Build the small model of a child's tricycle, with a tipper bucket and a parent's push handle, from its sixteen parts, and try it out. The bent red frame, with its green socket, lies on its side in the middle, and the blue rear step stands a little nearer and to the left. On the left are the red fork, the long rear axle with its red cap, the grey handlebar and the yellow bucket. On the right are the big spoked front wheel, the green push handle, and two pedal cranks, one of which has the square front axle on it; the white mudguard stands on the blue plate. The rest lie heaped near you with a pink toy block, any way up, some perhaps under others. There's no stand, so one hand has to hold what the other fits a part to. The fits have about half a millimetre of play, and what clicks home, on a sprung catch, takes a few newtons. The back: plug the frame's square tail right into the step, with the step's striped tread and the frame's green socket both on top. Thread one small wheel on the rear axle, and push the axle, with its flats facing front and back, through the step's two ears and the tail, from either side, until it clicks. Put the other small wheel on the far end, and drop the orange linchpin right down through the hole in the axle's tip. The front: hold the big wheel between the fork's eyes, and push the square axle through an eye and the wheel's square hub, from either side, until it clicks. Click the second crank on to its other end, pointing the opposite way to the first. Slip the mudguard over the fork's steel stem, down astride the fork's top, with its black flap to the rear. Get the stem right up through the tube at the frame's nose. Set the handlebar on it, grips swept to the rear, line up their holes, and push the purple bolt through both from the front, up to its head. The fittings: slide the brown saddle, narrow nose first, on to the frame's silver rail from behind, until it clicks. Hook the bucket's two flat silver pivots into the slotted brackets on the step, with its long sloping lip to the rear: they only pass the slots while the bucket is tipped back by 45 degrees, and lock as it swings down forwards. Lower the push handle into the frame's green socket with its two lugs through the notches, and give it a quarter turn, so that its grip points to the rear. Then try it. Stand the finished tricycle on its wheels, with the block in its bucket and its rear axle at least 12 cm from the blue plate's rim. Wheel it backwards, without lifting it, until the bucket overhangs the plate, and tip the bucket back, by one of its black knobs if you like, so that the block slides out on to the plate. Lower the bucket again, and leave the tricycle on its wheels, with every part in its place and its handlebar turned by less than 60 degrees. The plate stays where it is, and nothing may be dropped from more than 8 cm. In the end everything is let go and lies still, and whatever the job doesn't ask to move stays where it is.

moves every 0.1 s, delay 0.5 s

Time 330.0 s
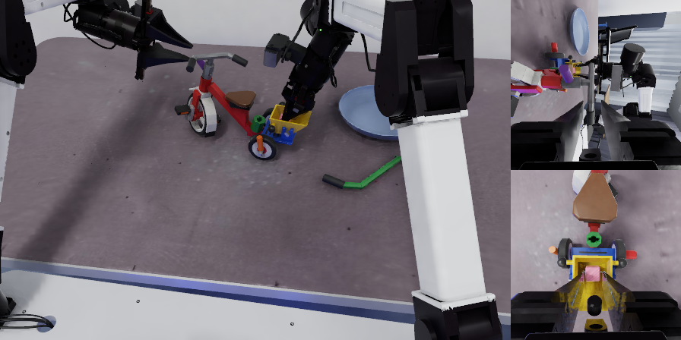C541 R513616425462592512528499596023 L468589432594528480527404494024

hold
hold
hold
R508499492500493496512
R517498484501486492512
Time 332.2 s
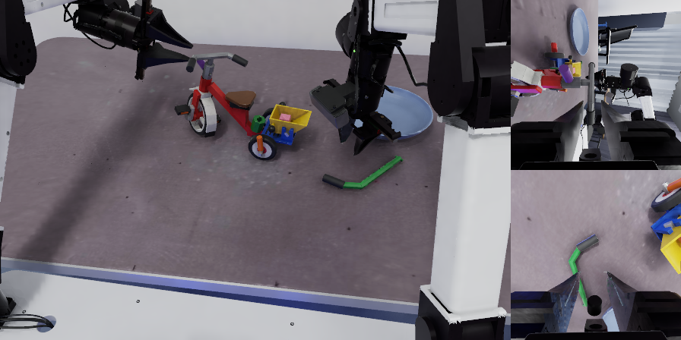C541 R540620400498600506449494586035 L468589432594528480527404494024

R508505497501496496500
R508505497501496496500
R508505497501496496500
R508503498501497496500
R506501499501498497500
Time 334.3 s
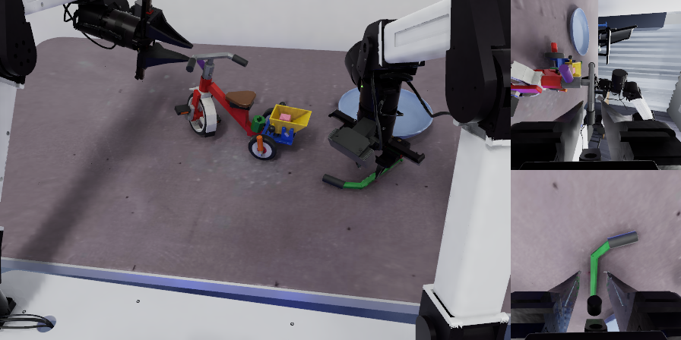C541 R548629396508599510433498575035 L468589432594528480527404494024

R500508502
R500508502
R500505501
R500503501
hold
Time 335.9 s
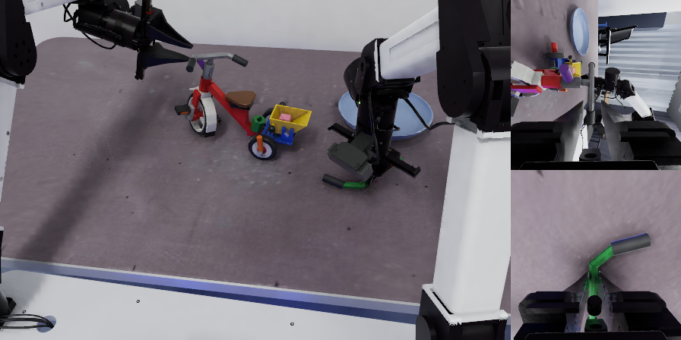C541 R548635397508599510433498575010 L468589432594528480527404494024

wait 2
R499486501501501501491 L494494488505503502500
R497473501502502502491 L488488476511506504500
R497474501501502502491 L488488476511506504500
R491482501503507507491 L487488475513506504500
R485486502505511511491 L487489471515508505500
R488490503505509509491 L490491480512506504500
R487491505506510509491 L494493480513505503500
R484489506507512511491 L495496476515506504500
R480485510509514514491 L503493472520506503500
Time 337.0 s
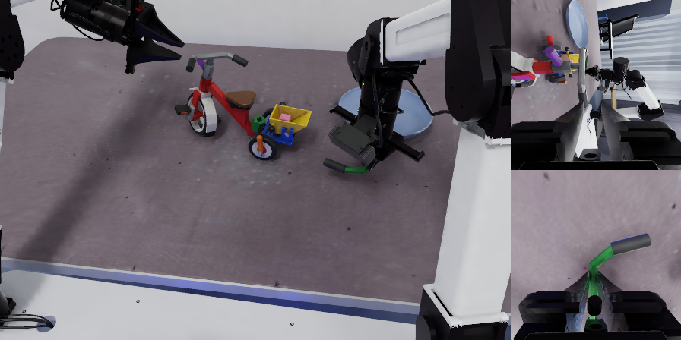C541 R547626398506599513436494576010 L465585424591534477530406481024

R479484511509514515491 L511493472522505501500
R481487511508513515491 L521497476520503498500
R483488511507512514491 L528499480517501497500
R486490510506509512491 L526500486514500497500
R487490510506508512491 L527503489512498496500
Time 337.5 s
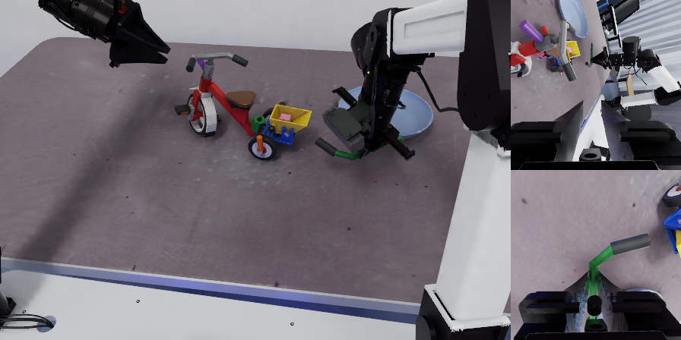C541 R541619401492596525455474585010 L462580410587545478532417455024

R486490511506508513491 L529507489510497496500
R486490511505509513491 L531506489510497497500
R486489511505509513491 L530509491510496499500
R486488511505508514491 L529515492509495500500
R486487511505507514491 L527517493508494501500
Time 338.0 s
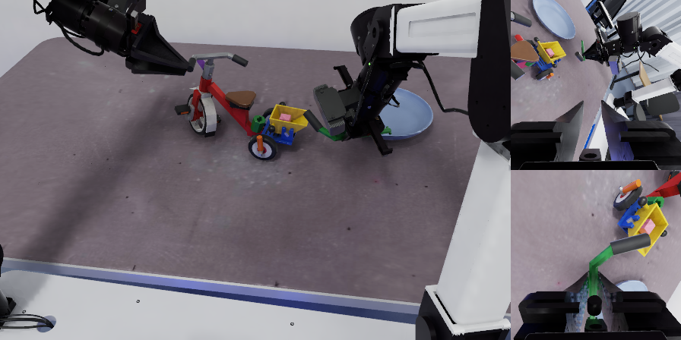C541 R535614405482591536472460587010 L473581399588545485527427437024

R484486512505507515491 L521522499506493506500
R484485513506508516491 L516527505505492510500
R486487511505506514491 L510525507503493510500
R486485512505506516491 L506526513501494512500
R484482513505507519491 L504527520500493515500
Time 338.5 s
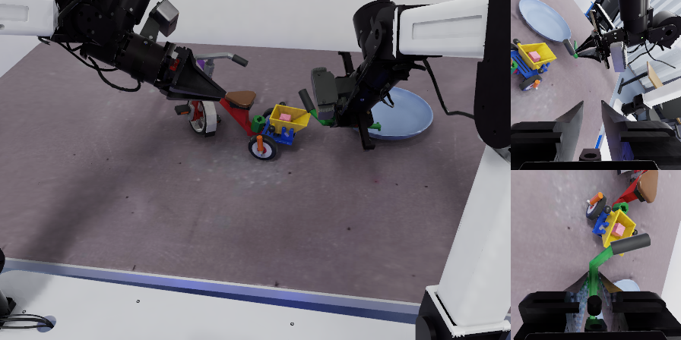C541 R530609410470583547494450586010 L488590391588548493530436429024

R482480514505507521491 L505525528498494516500
R482479514505506521491 L507519533496496514500
R487485510504504515491 L504511524497497509500
R488484510504503515491 L504511524496497508500
R486482511504503518491 L508510530495498509500
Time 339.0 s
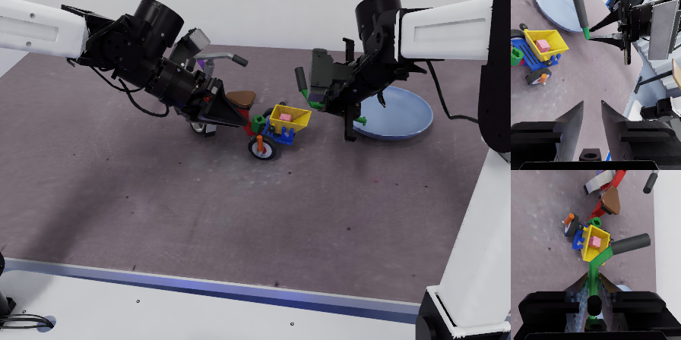C541 R525604414459573555513445583010 L493603394578563501546443432024

R489485509503502515491 L504509524497498507500
R489485508502501516491 L498505509499499504500
R488484509502501519491 L499500503
R486481510502500522491 L500499504
R486480510502499523491 L500499503
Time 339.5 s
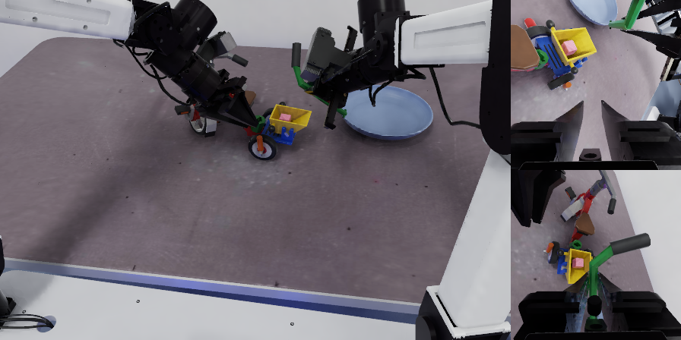C541 R519597419447558562533446578010 L497609407566575498558447438024

R486481508502498523491 L500499503
R487482507501497523491 L500500503
R488483505500495523491 L500500503
R489485504500493522491 L500499503
R489488502499491521491 L500499502
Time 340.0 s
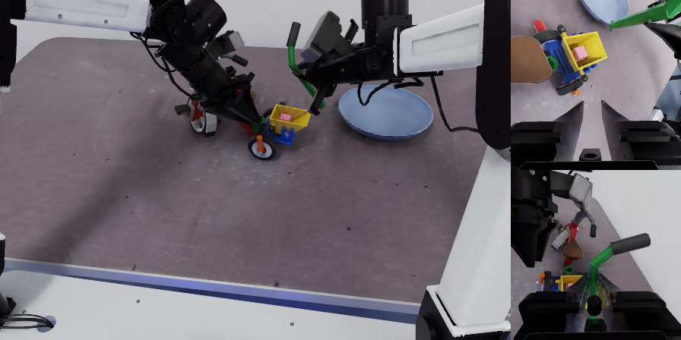C541 R514591423434540564548456576010 L497611409564577497560448439024

R490491501498490520491
R492496500497488519491
R493501499497487518491
R495508500497486515491
R497510501497487511491
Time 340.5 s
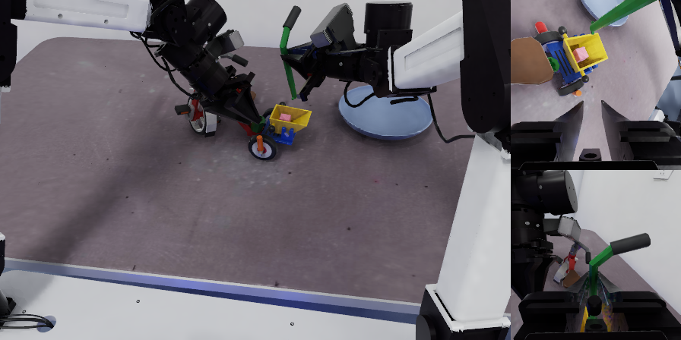C541 R508585425420515558554475581010 L497611409563577498560449439024

R499510501497489508491
R498508500499493506491
R498507500500495504491
R498506500500497503491
R498505501
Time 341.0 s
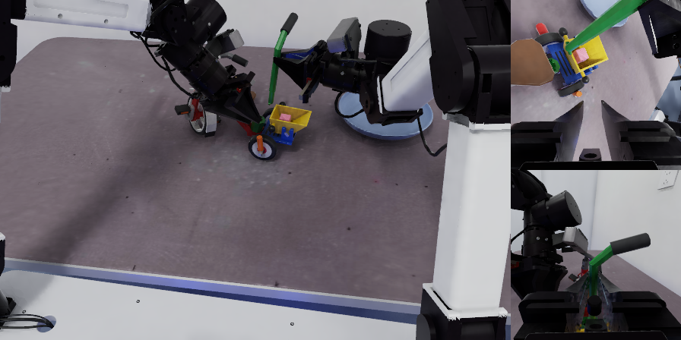C541 R506589426409497541541494591010 L497611409563577498560449439024

R499506501500498502491
R498507501
R498507500500497501491
R499503500
hold
